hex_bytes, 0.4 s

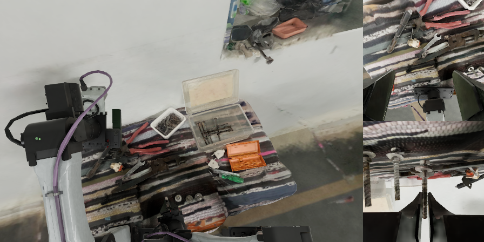R -61 796 64, -22 82 52, -96 -8 -27, 8. L -236 567 224, -1 87 48, 100 2 -2, 87. Camera 875, -1 90 44, 100 1 0

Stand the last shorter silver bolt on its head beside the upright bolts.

85C7FA8688127A3772FFF800800800800800800000
